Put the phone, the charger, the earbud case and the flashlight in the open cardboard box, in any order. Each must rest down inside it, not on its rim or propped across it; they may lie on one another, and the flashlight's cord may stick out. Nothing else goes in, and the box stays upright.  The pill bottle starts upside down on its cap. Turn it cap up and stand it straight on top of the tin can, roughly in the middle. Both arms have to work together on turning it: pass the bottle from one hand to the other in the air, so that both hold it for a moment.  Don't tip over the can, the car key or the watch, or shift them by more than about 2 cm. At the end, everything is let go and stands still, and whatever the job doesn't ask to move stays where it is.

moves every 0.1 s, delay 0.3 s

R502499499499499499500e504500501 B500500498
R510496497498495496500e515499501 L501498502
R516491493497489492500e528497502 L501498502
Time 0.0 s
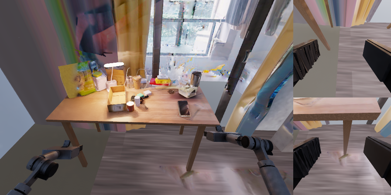C535 R601669394499568573600502499071e606628268 L393683379501569572600500499072e389630253 E500534

R521488486494484489500e541494503
R524487478492478486500e552489503
R524485469490473483500e558483502
R524487457488469482500e562477501
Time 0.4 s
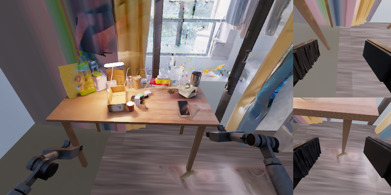C535 R605666390494573568599494515071e616626269 L393683379501569572600500499072e389630253 E500534

R523488447486465481500e563470499
R525489436483464480500e561465499
R528489429481463481500e556461499
R531489427480465483500e549459497
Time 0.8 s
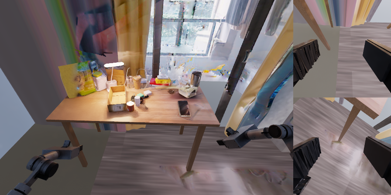C535 R613661372487587548577478560071e639617270 L393683379501569572600500499072e389630253 E500534

R532488430481469485500e541460497
R529487439483474488500e532464497
R525488453486481492500e523472498
R516492473492489495500e513482499
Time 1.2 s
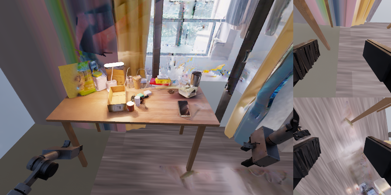C535 R623656340493599515530488595071e659603269 L393683379501569572600500499072e389630253 E500534

R507497491497496498500e505492500
R503499499
R502499501
R502499501
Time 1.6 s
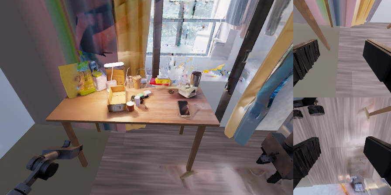C535 R630653327500600500510500599071e666594269 L393683379501569572600500499072e389630253 E500534

R501500501
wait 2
L503498500501502501500e499500498
L511494499504508505500e497499492
L525489496508515509500e495499485
L540485491512522512500e493498478
L554481484515527515500e492496472
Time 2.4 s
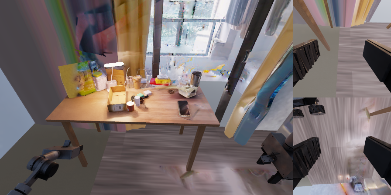C535 R630653327500600500510500599071e667594269 L395681379503567574600503494072e388630250 E500534

L567477473517530516500e491494469
L580472461520533515500e491492465
L587468448523534513500e491490463
L590464435524533510500e492488462
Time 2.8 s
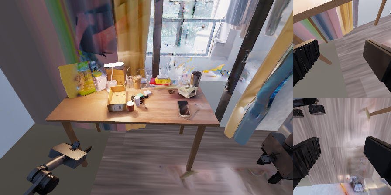C535 R630653327500600500510500599071e667594269 L418672374521551583587529460072e385628240 E500534

L587459426524530507500e493486463
L579454422524526503500e495485465
L568451422523523500500e496485468
L554452429520518497500e496486473
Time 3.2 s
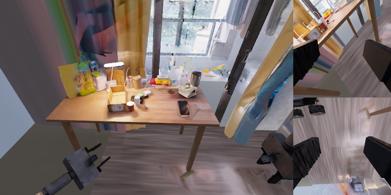C535 R630653327500600500510500599071e667594269 L456655349556526579554560442072e382624226 E500534

L540457440517513497500e497487478
L526466455512508496500e498490483
L514480473507504497500e500494490
L505494490e500498496
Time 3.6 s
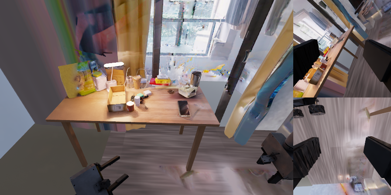C535 R630653327500600500510500599071e667594269 L480634320576502565540578451072e381619215 E500534

L501499499
hold
hold
hold
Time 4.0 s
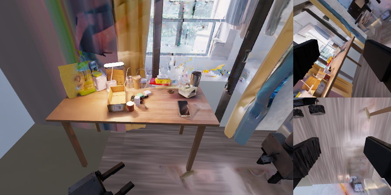C535 R630653327500600500510500599071e666594269 L484629313579496562540579454072e381617212 E500534

B504502500
B509505500
B513507499
B516509500
B516509500
B516509500
B516509500
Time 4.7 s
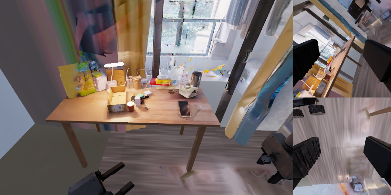C535 R629651335500600500510500599071e666592277 L484627321578496562540579455072e380615219 E500534

B517510500
B517510500
B517510500
B517510500
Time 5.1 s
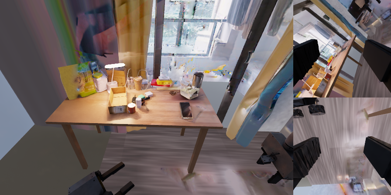C535 R628654332500600500510500600071e664595274 L482629318578496562540579455072e379617216 E500534

B517509500
B516509500
B516509500
B516510500
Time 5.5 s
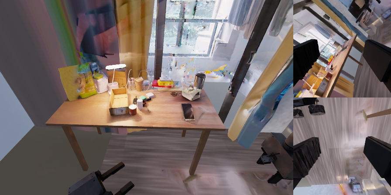C535 R625649331500600500511500599071e662590273 L479625318579496561540579454072e375612217 E500534

B517510500
B517510500
B517510500
B517509500
